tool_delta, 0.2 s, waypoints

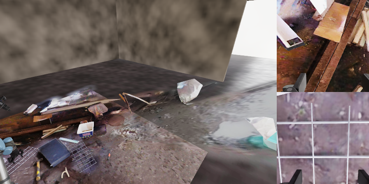R -1398 1425 1104, 0 100 0, 31 0 95, 87. L -1667 995 1521, 32 87 37, 74 2 -68, 87. Camera 1436, 0 44 90, 100 0 0

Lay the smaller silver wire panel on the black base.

R500500503500500500501
